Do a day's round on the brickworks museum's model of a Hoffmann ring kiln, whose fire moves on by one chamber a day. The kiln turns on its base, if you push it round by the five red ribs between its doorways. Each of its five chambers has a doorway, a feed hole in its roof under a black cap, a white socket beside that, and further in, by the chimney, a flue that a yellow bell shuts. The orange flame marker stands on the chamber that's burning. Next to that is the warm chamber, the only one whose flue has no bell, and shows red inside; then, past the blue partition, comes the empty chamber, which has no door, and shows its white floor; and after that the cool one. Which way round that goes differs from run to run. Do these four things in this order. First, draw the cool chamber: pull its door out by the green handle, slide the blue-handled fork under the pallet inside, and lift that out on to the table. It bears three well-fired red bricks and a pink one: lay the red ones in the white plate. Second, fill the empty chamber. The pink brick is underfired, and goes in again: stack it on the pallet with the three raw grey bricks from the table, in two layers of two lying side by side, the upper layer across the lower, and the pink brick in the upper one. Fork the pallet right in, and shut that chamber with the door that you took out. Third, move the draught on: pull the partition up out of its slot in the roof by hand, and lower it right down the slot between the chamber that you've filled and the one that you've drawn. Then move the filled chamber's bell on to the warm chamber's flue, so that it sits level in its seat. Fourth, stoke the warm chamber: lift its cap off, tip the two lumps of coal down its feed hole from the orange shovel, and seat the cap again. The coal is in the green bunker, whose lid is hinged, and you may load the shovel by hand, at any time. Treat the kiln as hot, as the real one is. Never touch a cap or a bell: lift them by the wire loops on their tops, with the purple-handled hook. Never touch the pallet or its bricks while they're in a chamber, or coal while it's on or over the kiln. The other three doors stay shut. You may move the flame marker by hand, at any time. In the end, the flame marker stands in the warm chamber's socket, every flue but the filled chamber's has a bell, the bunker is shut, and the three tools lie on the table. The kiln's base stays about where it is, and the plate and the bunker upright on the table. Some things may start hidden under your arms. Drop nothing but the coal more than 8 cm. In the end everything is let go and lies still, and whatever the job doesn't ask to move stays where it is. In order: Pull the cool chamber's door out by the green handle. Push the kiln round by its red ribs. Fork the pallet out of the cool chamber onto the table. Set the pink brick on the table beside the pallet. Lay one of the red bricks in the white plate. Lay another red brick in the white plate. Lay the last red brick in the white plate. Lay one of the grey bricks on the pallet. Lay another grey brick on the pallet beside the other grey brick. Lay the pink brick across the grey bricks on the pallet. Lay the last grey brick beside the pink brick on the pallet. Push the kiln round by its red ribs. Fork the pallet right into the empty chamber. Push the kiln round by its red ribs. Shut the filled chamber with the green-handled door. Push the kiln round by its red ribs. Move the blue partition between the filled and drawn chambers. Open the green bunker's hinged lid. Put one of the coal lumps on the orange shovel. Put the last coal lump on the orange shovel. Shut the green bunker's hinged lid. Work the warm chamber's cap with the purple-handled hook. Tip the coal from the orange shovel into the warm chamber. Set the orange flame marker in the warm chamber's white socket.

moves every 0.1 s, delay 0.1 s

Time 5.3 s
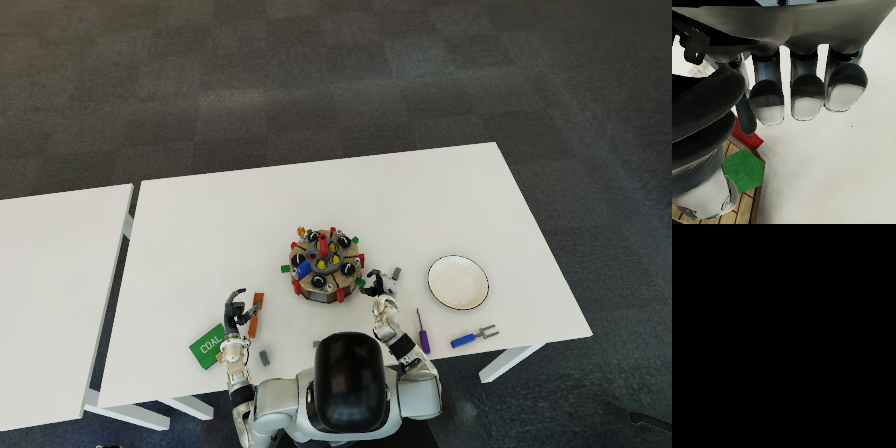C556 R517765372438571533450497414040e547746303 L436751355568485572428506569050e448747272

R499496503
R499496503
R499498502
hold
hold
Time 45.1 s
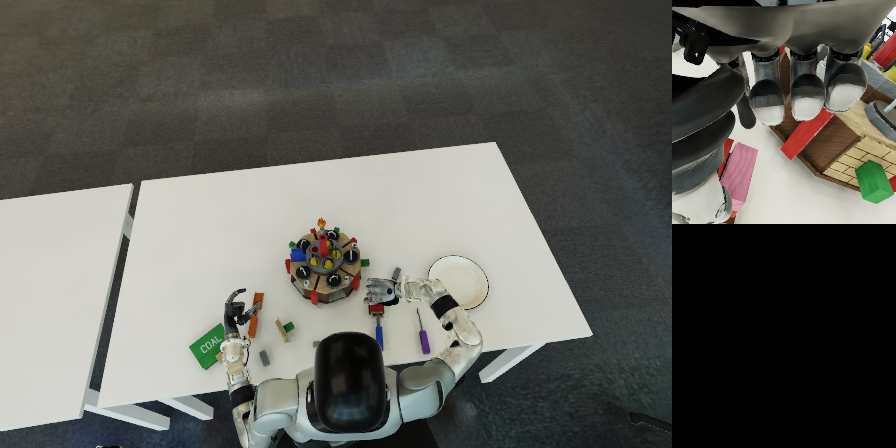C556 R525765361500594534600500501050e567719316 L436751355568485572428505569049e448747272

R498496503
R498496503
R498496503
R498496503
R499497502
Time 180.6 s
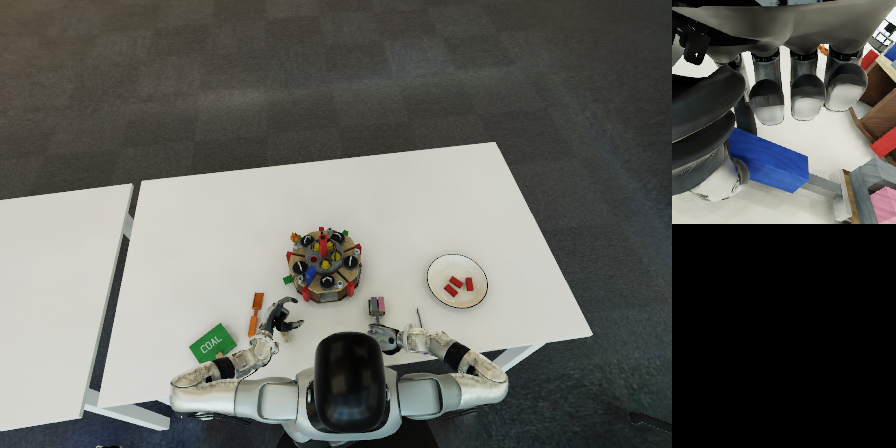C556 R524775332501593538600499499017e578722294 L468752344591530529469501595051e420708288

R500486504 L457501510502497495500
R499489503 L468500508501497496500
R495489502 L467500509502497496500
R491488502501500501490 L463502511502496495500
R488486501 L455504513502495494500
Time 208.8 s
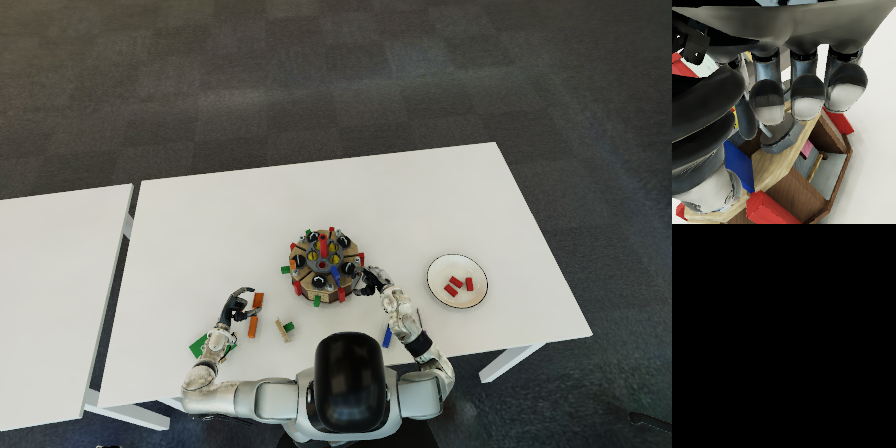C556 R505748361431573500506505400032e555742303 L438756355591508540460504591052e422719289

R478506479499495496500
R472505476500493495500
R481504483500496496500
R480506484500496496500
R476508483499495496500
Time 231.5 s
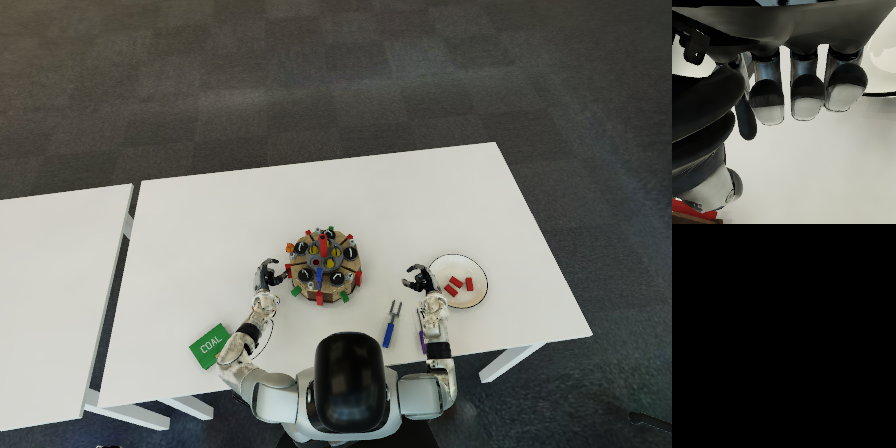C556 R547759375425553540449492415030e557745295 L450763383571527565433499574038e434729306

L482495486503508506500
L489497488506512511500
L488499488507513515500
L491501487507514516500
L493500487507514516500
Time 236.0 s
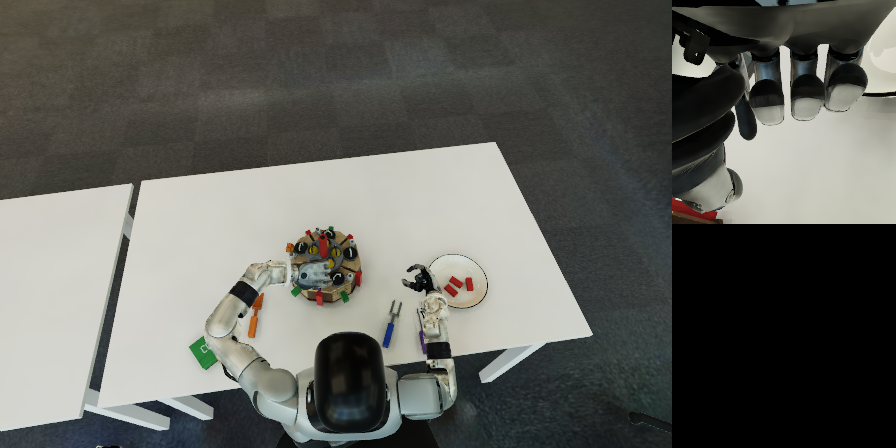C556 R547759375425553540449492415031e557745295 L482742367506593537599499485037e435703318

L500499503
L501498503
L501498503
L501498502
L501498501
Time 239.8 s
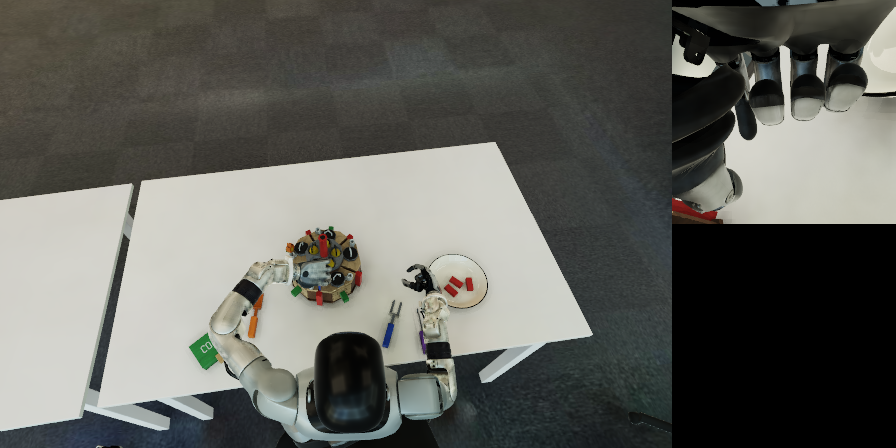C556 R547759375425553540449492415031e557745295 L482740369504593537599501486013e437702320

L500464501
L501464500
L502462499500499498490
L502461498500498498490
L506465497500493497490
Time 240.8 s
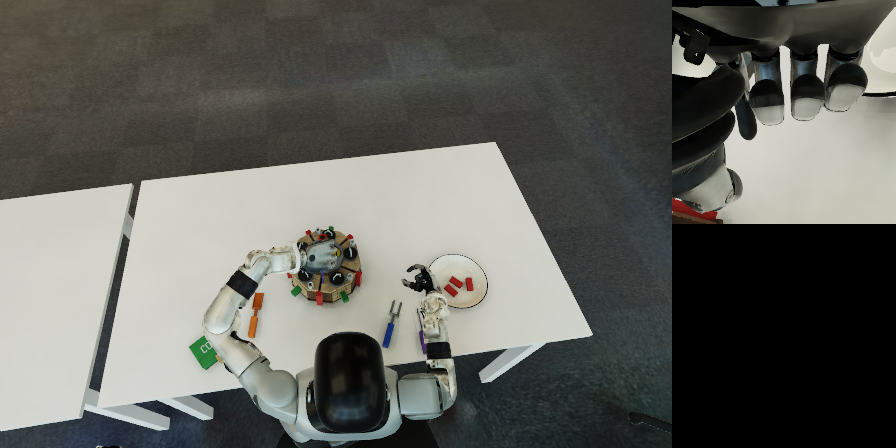C556 R547759375425553540449492415031e557745295 L488720369491593536598503517013e438693320

L522492503500476496490
L520494504500476497490
L518494506501476497490
L517494508501476498490
L515494511502475498490
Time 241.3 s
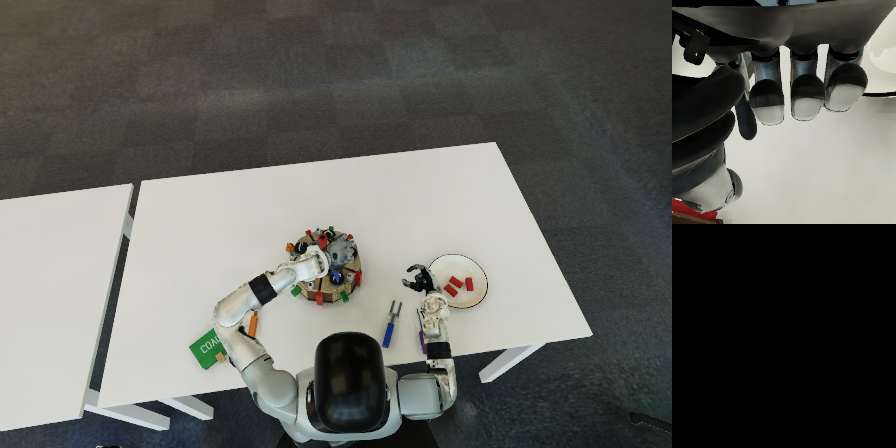C556 R547759375425553540449492415031e557745295 L497720370480594529587503550013e445694324

L515494512502475498490
L511493516503474498490
L510493517503474498490
L507496519503474498490
L506498520503474498490
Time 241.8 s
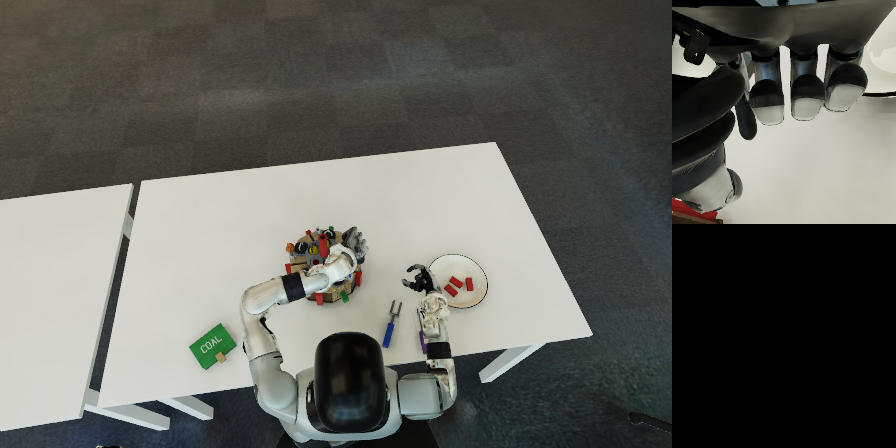C556 R547759375425553540449492415031e557745295 L504721374471594520565504576013e458695329

L503501521503475499490
L502503520503477499490
L500501514504485499490
L496501511504491499490
L496501508504495500490
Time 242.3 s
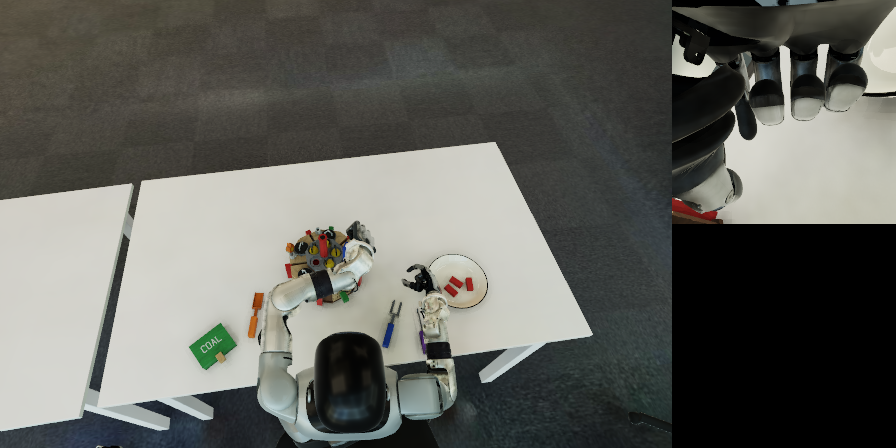C556 R547759375425553540449492415031e557745295 L505725379467594513545504589013e469697331

L499504506503498500490
L499504506503499500490
L499501506504499499490
L500500505504499500490
L500501504504500500490
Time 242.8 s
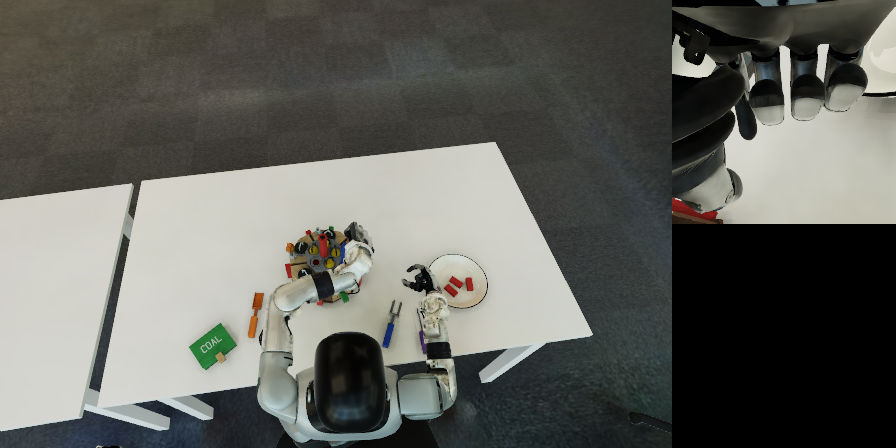C556 R547759375425553540449492415031e557745295 L505728379467594512543503590013e469698331

L499503504503500500490
L499501504503500499490
L500498504503500500490
L501496504503501500490
L501495504503501500490
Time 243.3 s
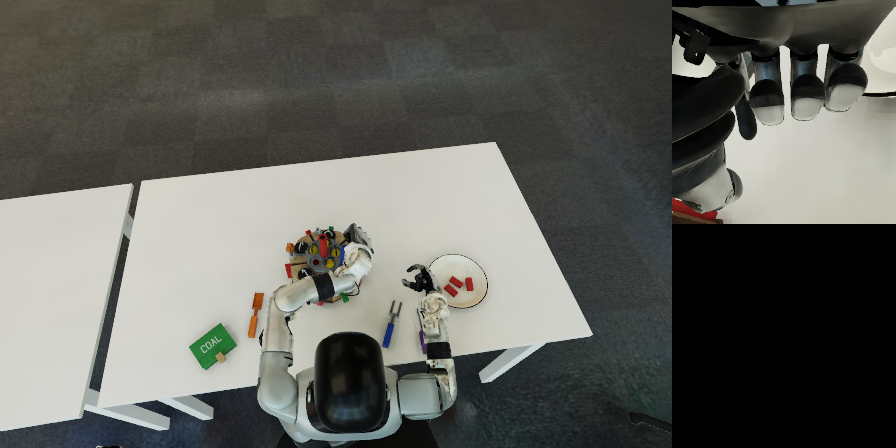C556 R547759375425553540449492415031e557745295 L505730379467594512543504590013e470699331

L500495504503501500490
L500495503503500500490
L500495503503500500490
L500496502
L500498501
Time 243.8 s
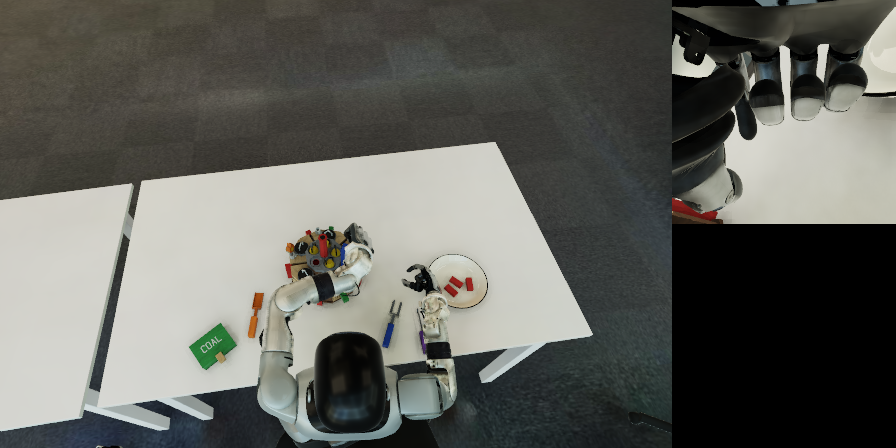C556 R547759375425553540449492415031e557745295 L505729380467593514543502590013e470699331

hold
hold
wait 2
L500502501501501499490
L500504501
L499504501
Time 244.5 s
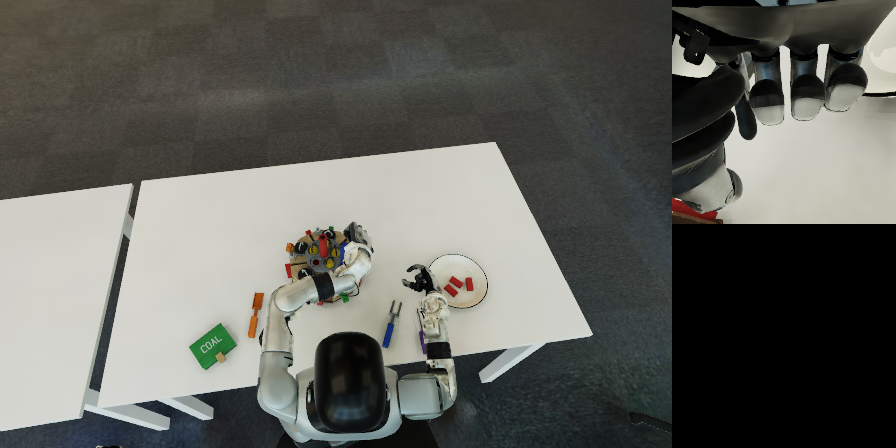C556 R547759375425553540449492415031e557745295 L505729381468593516543500590013e469699331

L499504500
L499503499
L499503499
L499503499
L499503500
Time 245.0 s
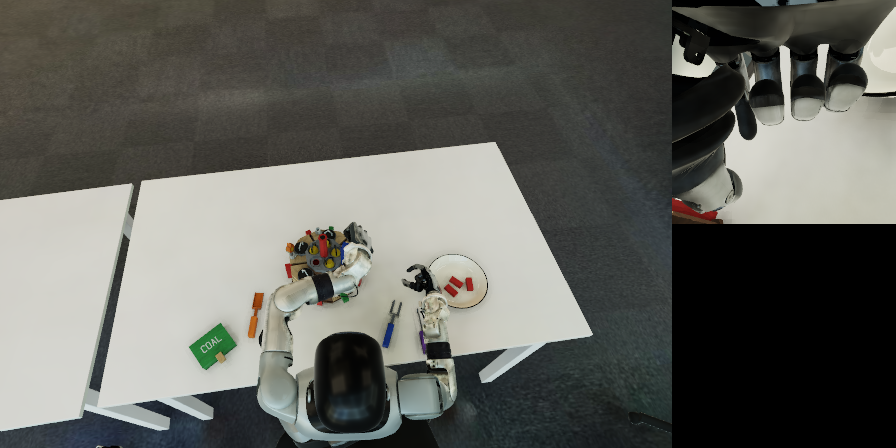C556 R547759375425553540449492415031e557745295 L505729381468593516543499590013e469700331

L499505500
L499506500
L500507499
L501507499
L501509499
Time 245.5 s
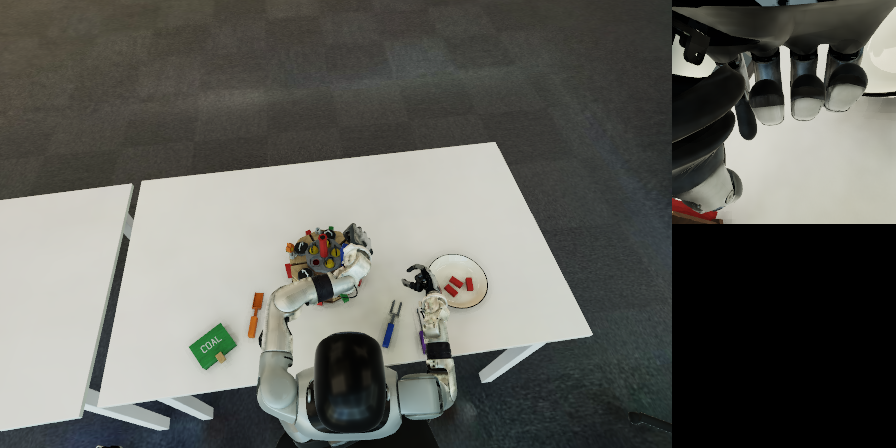C556 R547759375425553540449492415031e557745295 L504731381468593516543499590013e469701331

L500511499
L501505500
hold
hold
hold
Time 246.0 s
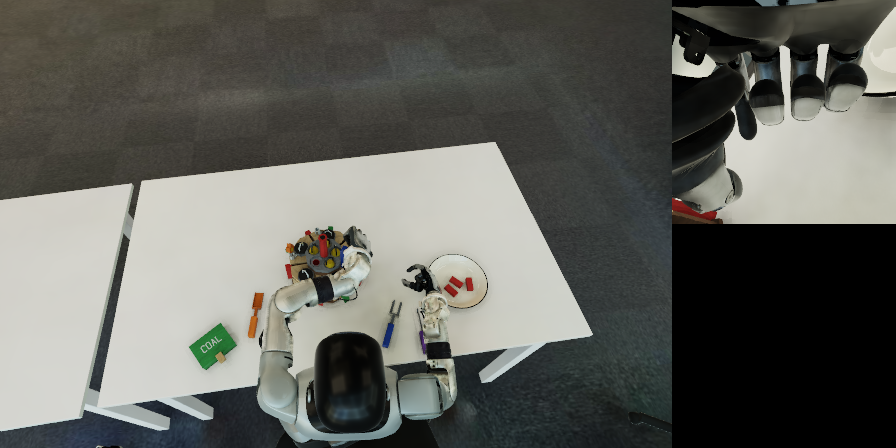C556 R547759375425553540449492415031e557745295 L504733380468593515543500590013e469703331

L501506500
L501512501501500500490
L500515501
L501514501
L501514501
L501514501
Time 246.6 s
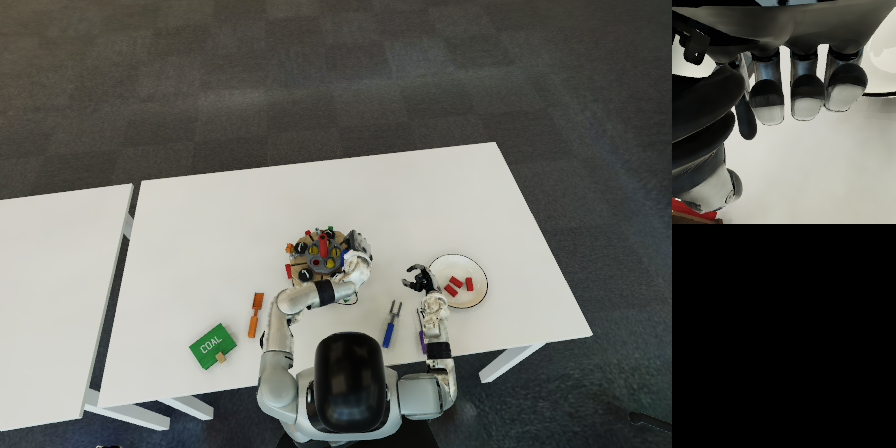C556 R547759375425553540449492415031e557745295 L505740380468593516543500590013e470706331

L501513501
L501511502
L501509501502499500490
L500508501
L500507501
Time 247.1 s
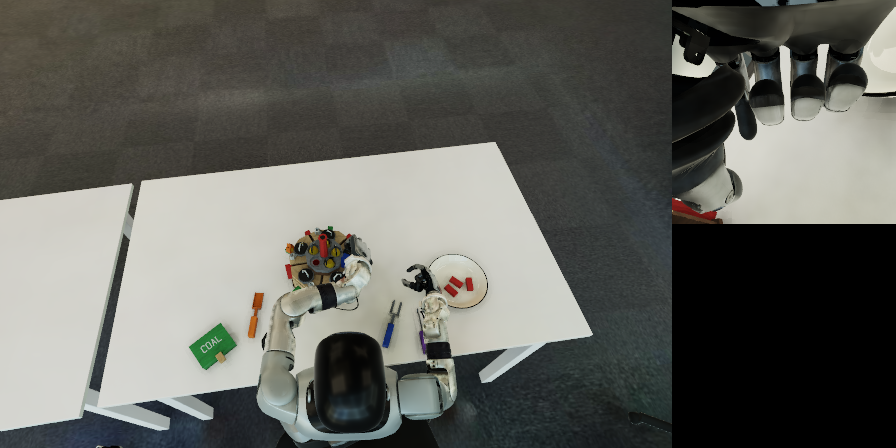C556 R547759375425553540449492415031e557745295 L505745380467593516543499590013e471709330

L501507501
L501508501
L501505501
L500502501
hold
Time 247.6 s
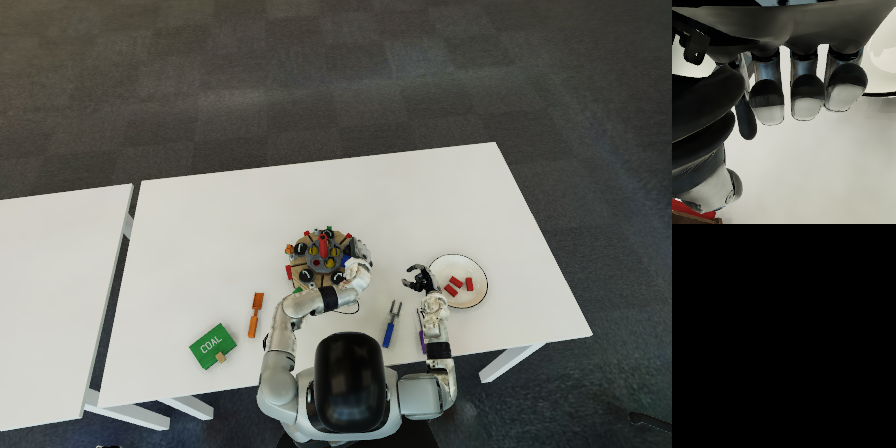C556 R547759375425553540449492415031e557745295 L505747381468593517542498591013e472711330

hold
hold
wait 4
L500501500499501500524
L500501500499500500524
L500502499499500500516
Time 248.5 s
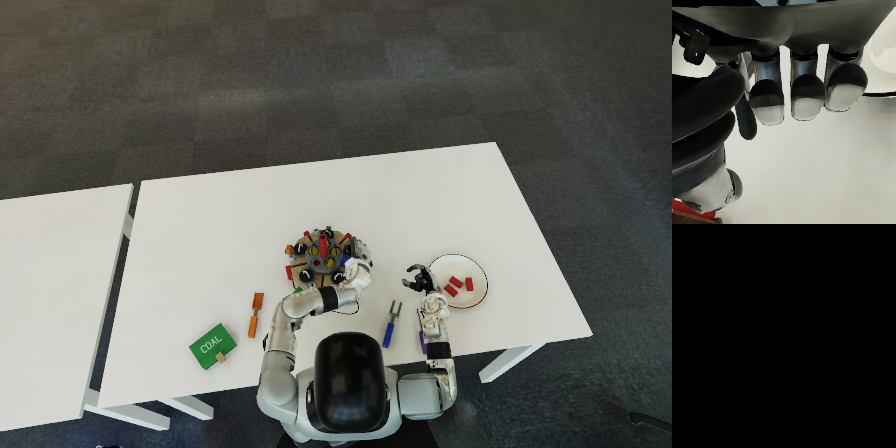C556 R547759375425553540449492415031e557745295 L505747381468593518543498590028e472711330

hold
hold
hold
hold
hold
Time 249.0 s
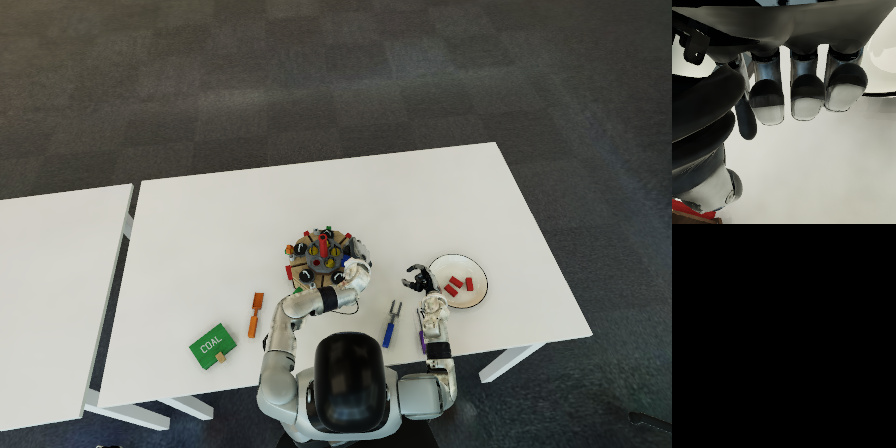C556 R547759375425553540449492415031e557745295 L505747381467593517542499591030e470709330

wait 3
L502488499
L504478498
L492468494500499498500
L477465492499497497500
L469473486500496495500
L472482482500497493500
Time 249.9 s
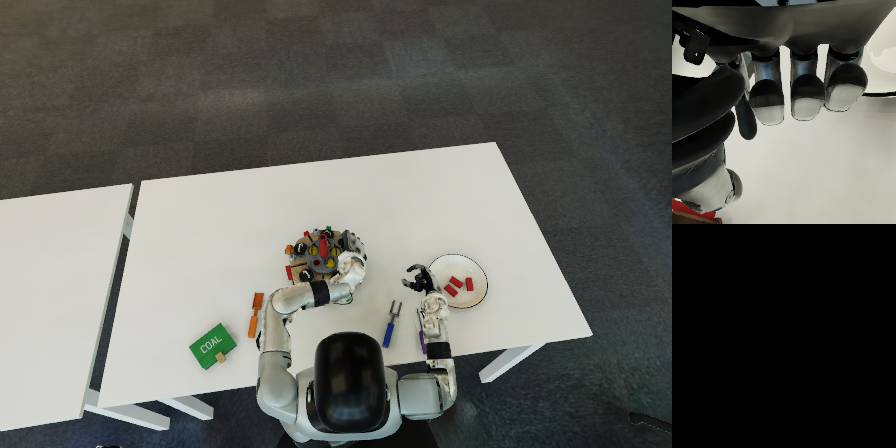C556 R547759375425553540449492415031e557745295 L496735378470594515537497593030e463703330

L468487482501496492500
L482491487501498495500
L480494486501496494500
L476496484502495493500
L465495481502493491500
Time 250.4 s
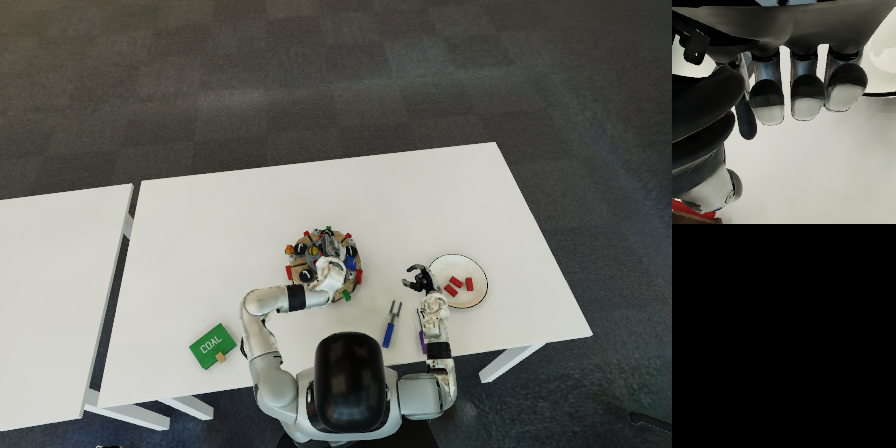C556 R547759375425553540449492415031e557745295 L485732372476596514530494595030e450701328

L480497485502497493500
L481498485502496492500
L476500483503494491500
L466500480503491489500
L480500485502495492500
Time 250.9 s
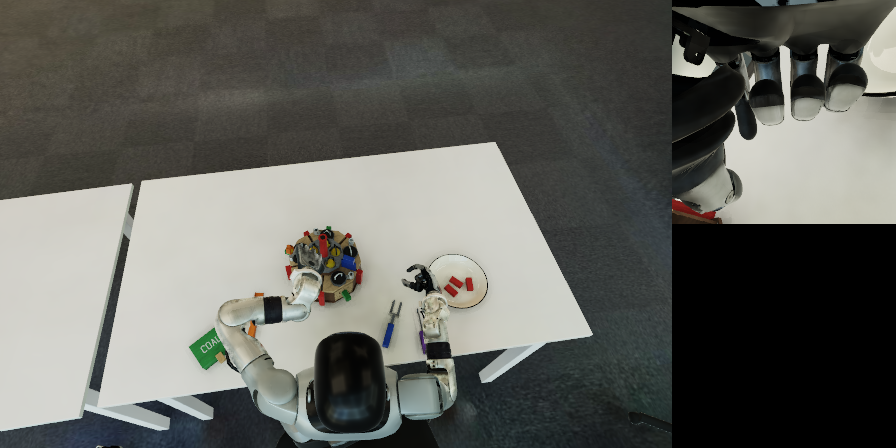C556 R547759375425553540449492415031e557745295 L470732364487598513516489598030e437701320

L481500485503494492500
L477501483503493491500
L467503479504490489500
L470504478504491488500
L471505478503491488500
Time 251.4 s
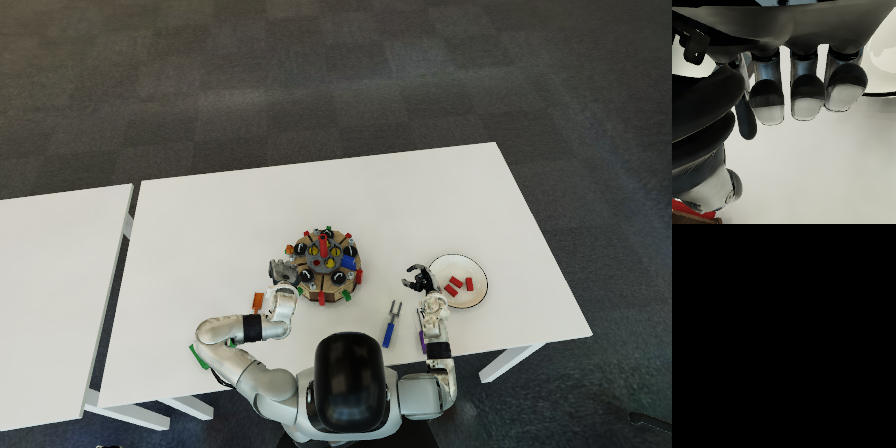C556 R547759375425553540449492415031e557745295 L459734356497599515502485599030e428703309

L474504481503491489500
L475504481503491488500
L474504480504490487500
L478501483504492489500
L480498486506492489500
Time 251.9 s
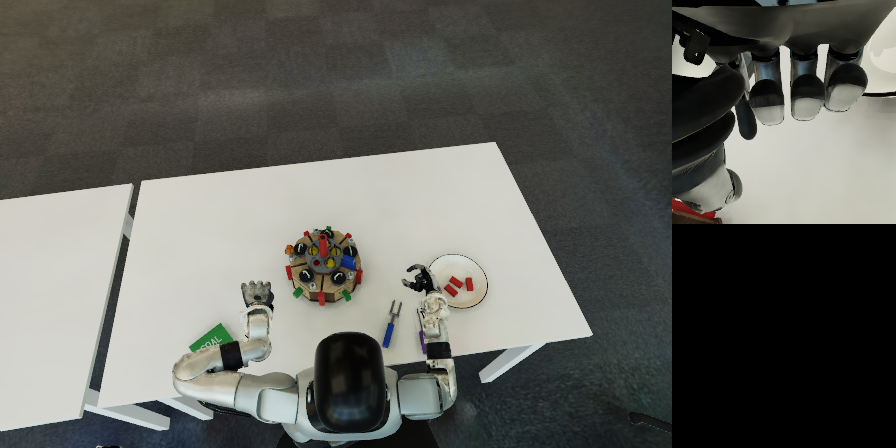C556 R547759375425553540449492415031e557745295 L446741345512598514481488597030e421706292

L477496487509490488500
L481493491508492491500
L479489495511492492500
L475497489508490490500
L470507481505486487500
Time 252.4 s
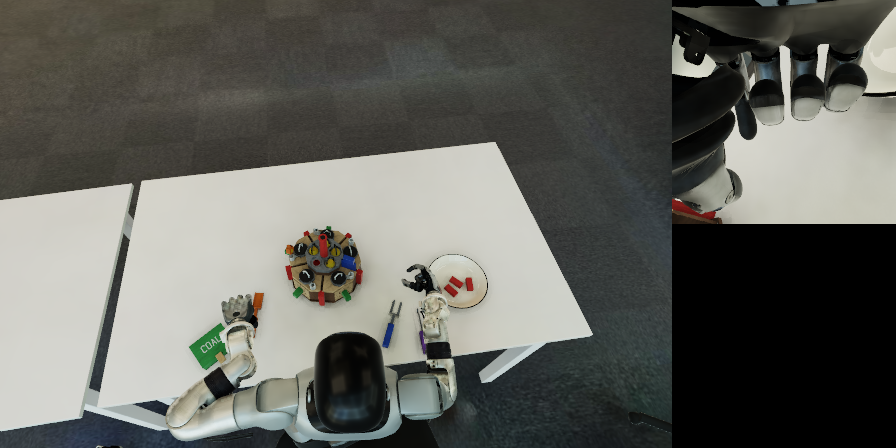C556 R547759375425553540449492415031e557745295 L437744337528593523462488592030e422714273

L470505482505486487500
L473507482504486487500
L474511480503486487500
L477513481502486487500
L478515480501486486500
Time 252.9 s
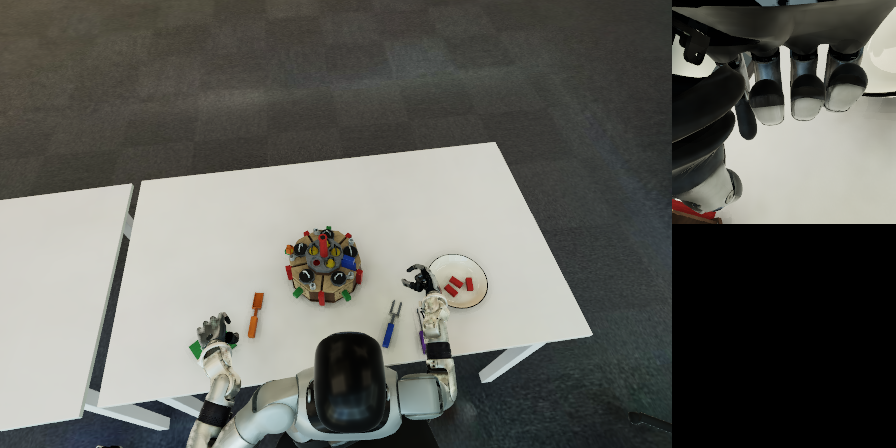C556 R547759375425553540449492415031e557745295 L424748329541582540437494577030e431723256

L481515480501486486500
L482516479501485485500
L484515481501485485500
L485516481500485485500
L487515482500485485500
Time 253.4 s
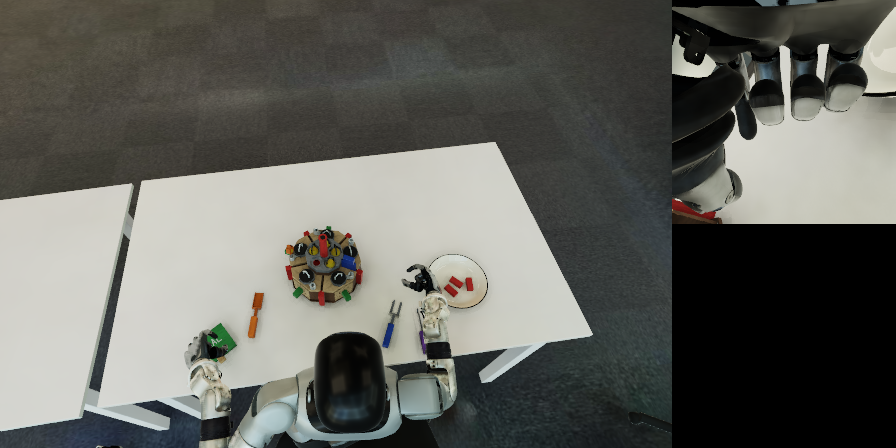C556 R547759375425553540449492415031e557745295 L418754323548570553422507562030e437728252

L488515483500485485500
L490515484500485485500
L492516484500485484500
L494515485501485484500
L495515485500485485500
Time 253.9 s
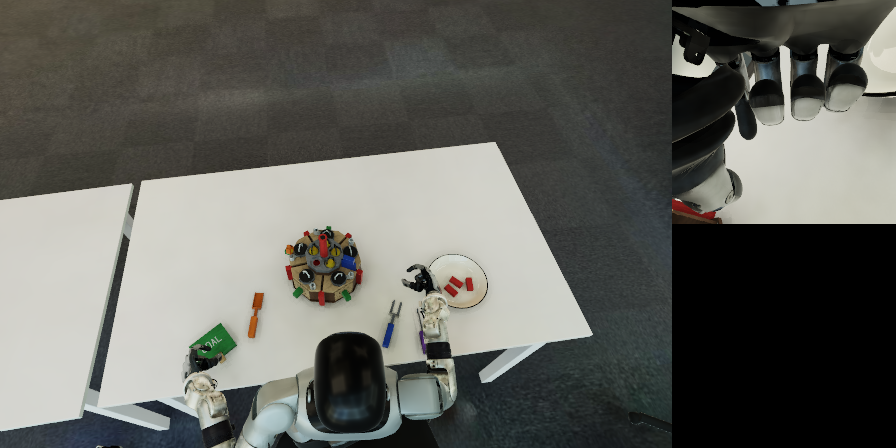C556 R547759375425553540449492415031e557745295 L414760319549555567413525543030e442732251

L497510488499490490500
L498509489499491491500
L498508490499491491500
L499509490499490491500
L499506491499494495500
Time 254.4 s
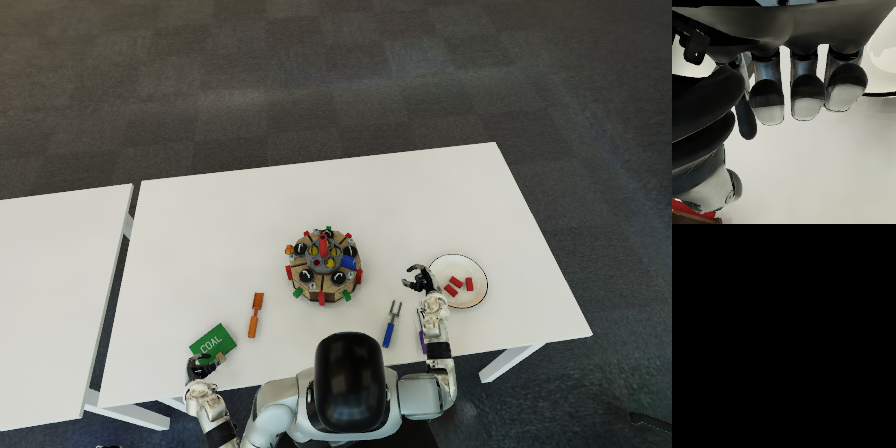C556 R547759375425553540449492415031e557745295 L413764317546545577413540529030e445736253

L500507491499494494500
L500507492499493493500
L501508492499491491500
L500507491498493493500
L500504492498496497500
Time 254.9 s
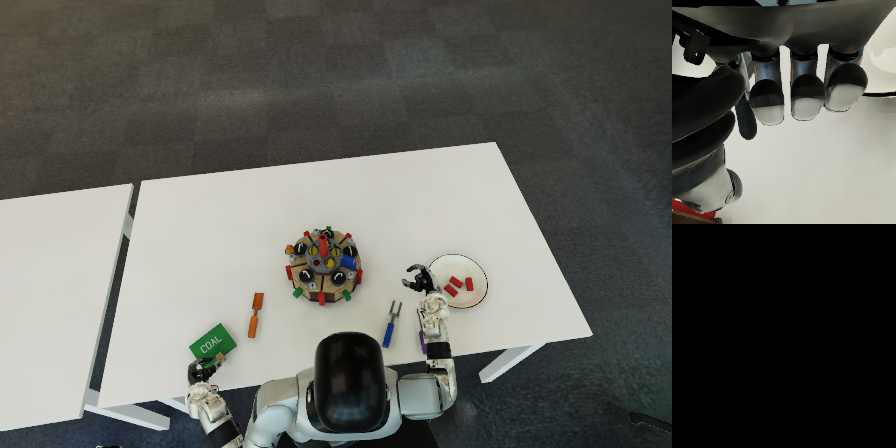C556 R547759375425553540449492415031e557745295 L413766316543538582415549522030e446737254

L500502493
L500501494
L500500495
L501500495
L501500496
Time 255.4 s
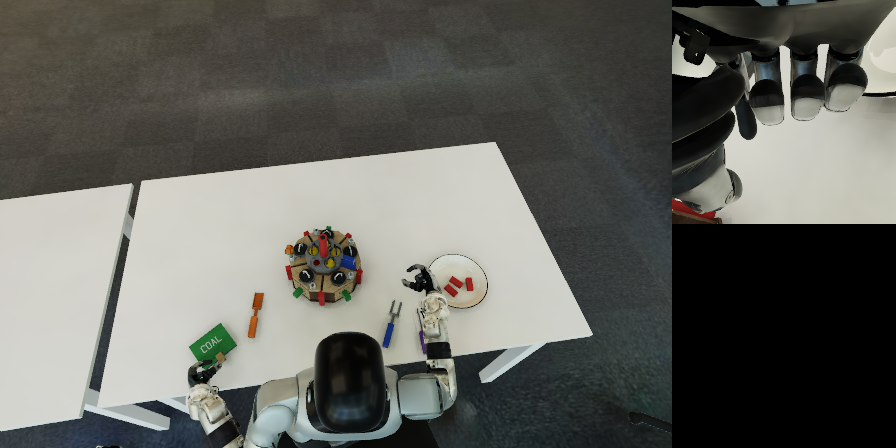C556 R547759375425553540449492415031e557745295 L413767315542539582415550519030e447738253

L500499498
hold
hold
L502505498501495494500
L503509498502489488500
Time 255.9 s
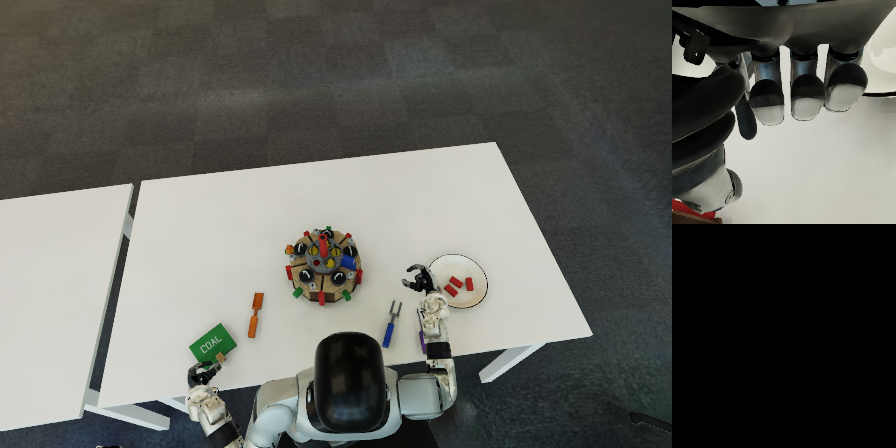C556 R547759375425553540449492415031e557745295 L414767315542539582416550519030e448738254

L505512498502485484500
L506514497501483483500
L507514497501483483500
L508514498502484483500
L506510498501490489500
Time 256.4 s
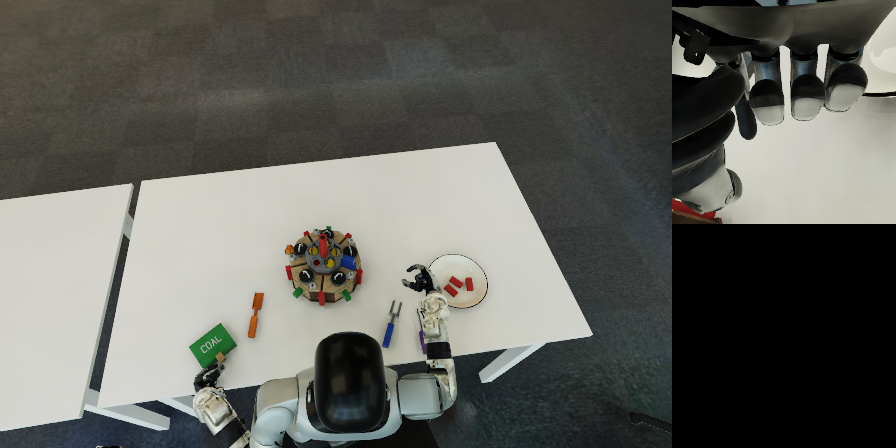C556 R547759375425553540449492415031e557745295 L416772315529526592427569503030e452742257

L503506498500495494500
L502503499
L502502500
L505502506
L507501511
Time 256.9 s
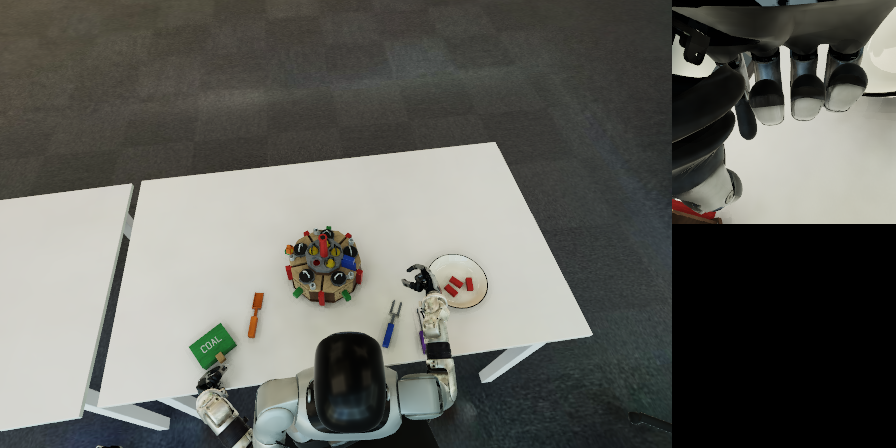C556 R547759375425553540449492415031e557745295 L417773315526525593430572500030e453744259

L509501514
L510501515
L507501510
L505501504
L503496501
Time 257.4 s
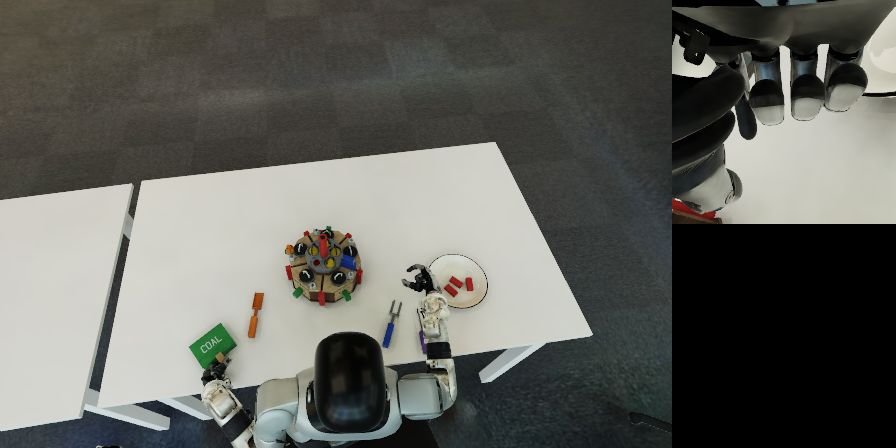C556 R547759375425553540449492415031e557745295 L419772319526525593431572500030e453745262

L503489502
L502483502
L501479502
L500479502
L500480503
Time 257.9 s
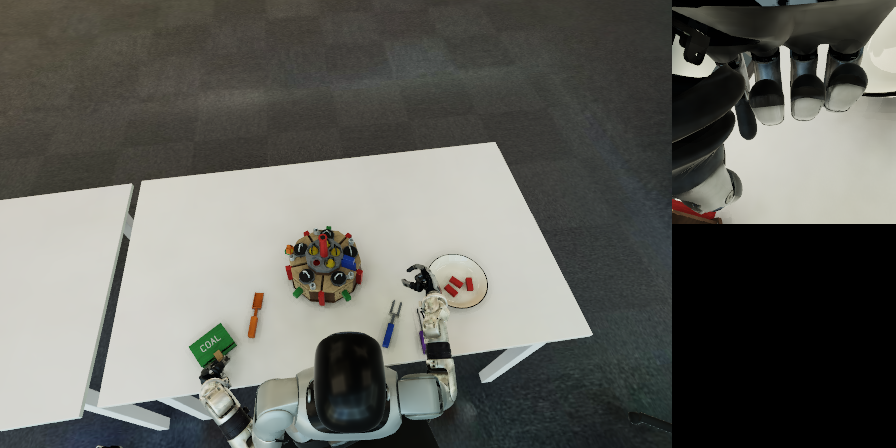C556 R547759375425553540449492415031e557745295 L419766319525526593430572499030e450744263

L499481504
L498481505
L499480509
L500481510501502496500
L499481513503502496500
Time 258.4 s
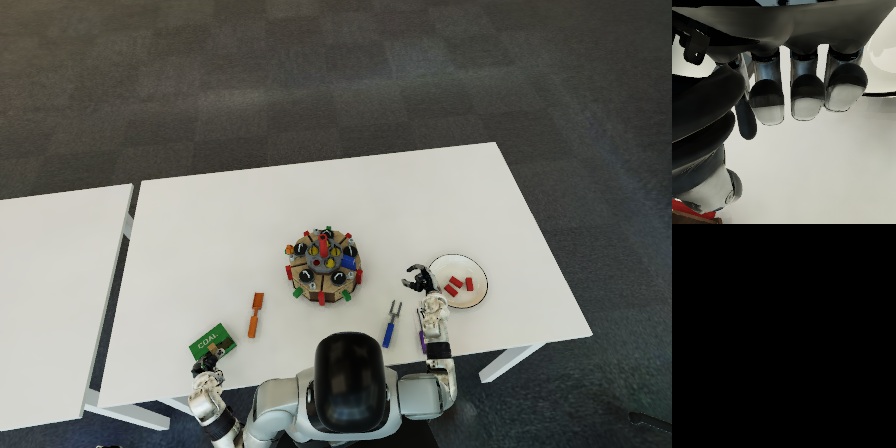C556 R547759375425553540449492415032e557745295 L416758321525527593429570499030e442740263

L495481513502501497500
L492482515501500497500
L491482517501501497500
L490486517501501497500e480481506
L489490516e482480504
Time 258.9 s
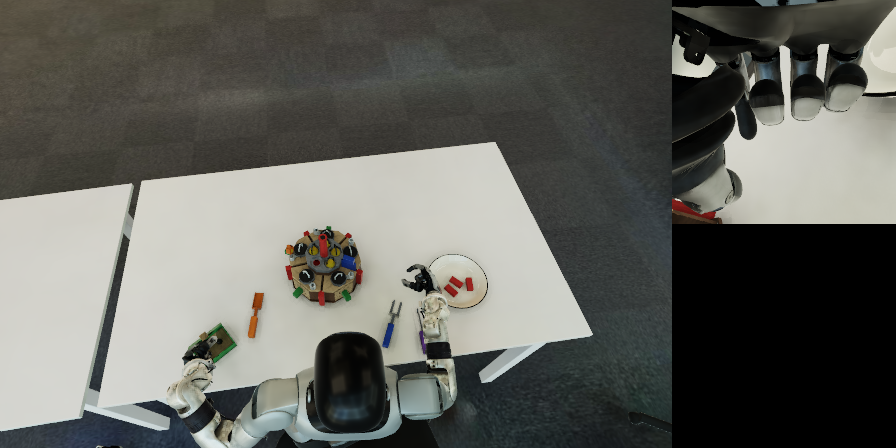C556 R547759375425553540449492415032e557745295 L412750327527527593429570500030e433735267

L488492517
L489494518502499498500
L487496516
L486498514e488482505
L486499514e487479504
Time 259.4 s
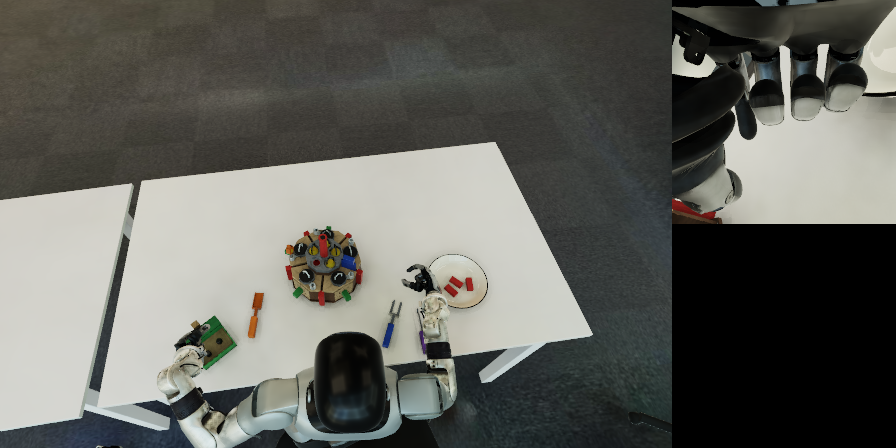C556 R547759375425553540449492415032e557745295 L407747334528526593430571501030e427728270

L486499515
L490500513
L491500509
L494499504
L496498503e497493501
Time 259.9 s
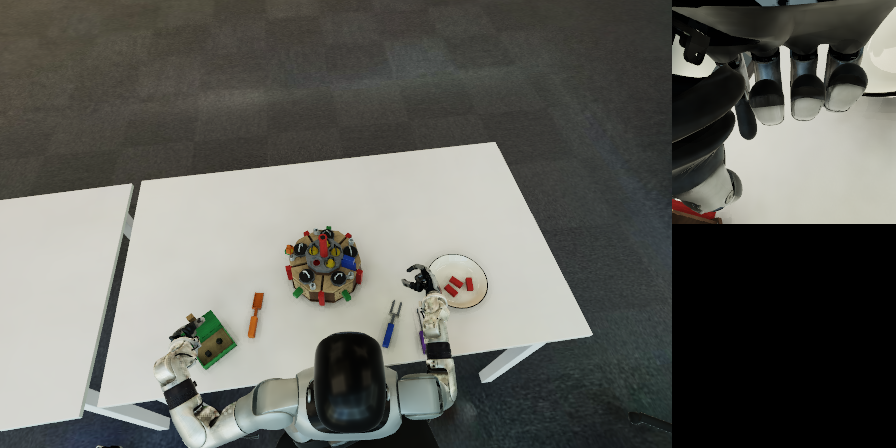C556 R547759375425553540449492415032e557745295 L403748338527526593431572501030e424723272

L497497502e498494500
L498497502
L497491493
L496486484
L497486487
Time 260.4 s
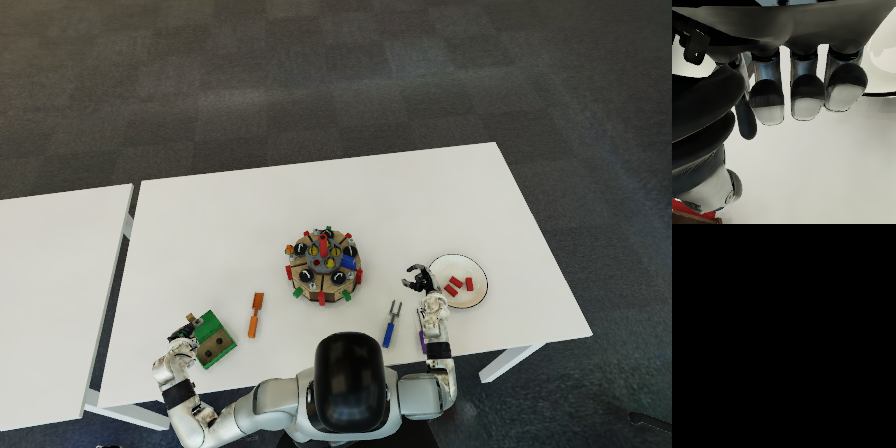C556 R547759375425553540449492415032e557745295 L402746334526527593430572498030e424722270

L500489497
L500493502
L500496501
L500496501
L499496501
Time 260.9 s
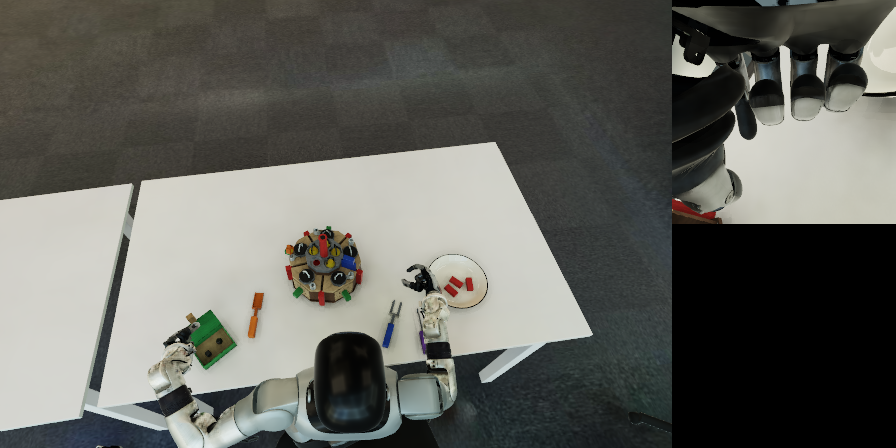C556 R547759375425553540449492415032e557745295 L402745334526526593430572500030e424721269

L500498501
hold
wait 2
L500500499493503503500
L501500499486505506500
L504509497480507508500
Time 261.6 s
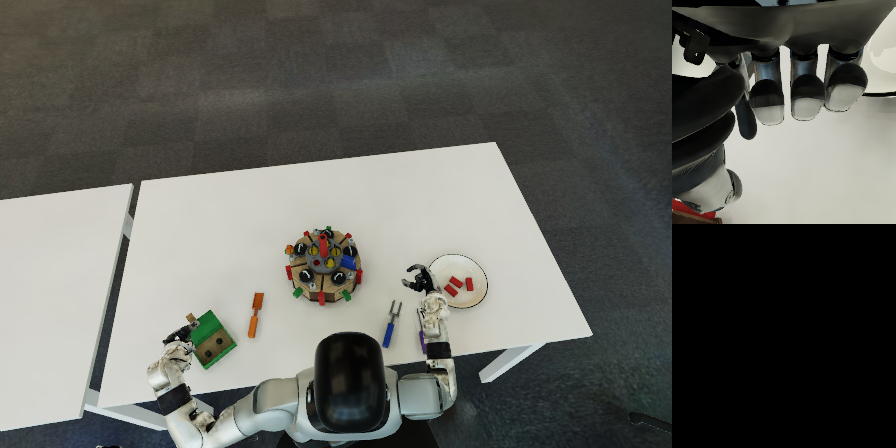C556 R547759375425553540449492415032e557745295 L402743334529535589426568497030e423718271

L506519495479506508500
L507528493478506508500e495484510
L508532493478506509500e496486511
L509538493478506509496
L509540494480506508500
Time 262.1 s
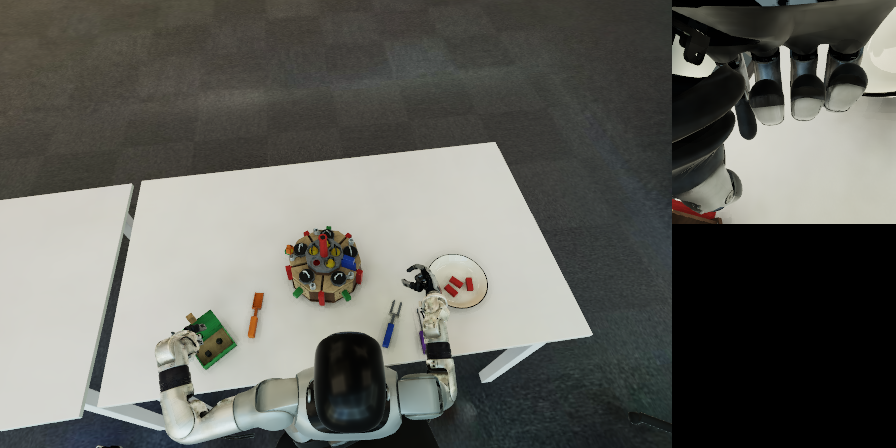C556 R547759375425553540449492415032e557745295 L406753333531562572418556488030e420712276

L505528494486504506500
L502526493486503506500
L501524495487503506500
L502524496486504506500
L500521493488502505500
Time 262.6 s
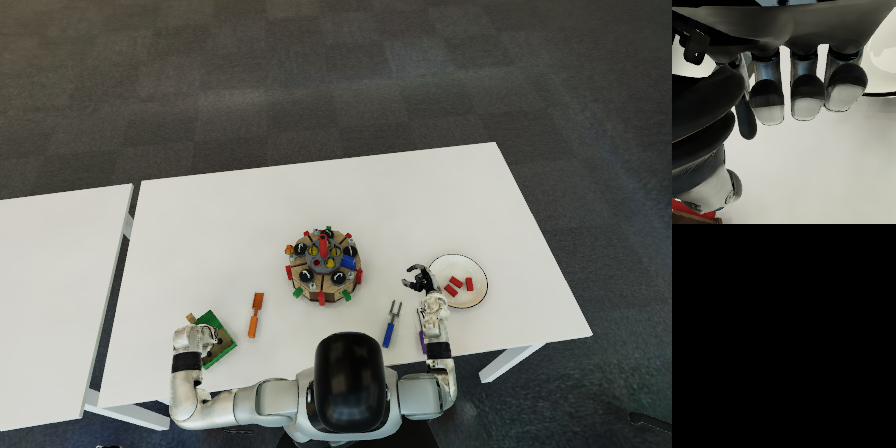C556 R547759375425553540449492415032e557745295 L409763333532576557413548485030e421714283

L499517494490502505500
L499515496491502505500
L499513498492502505500
L498511498492502505500e501499511
L498510497492502505500e501498510
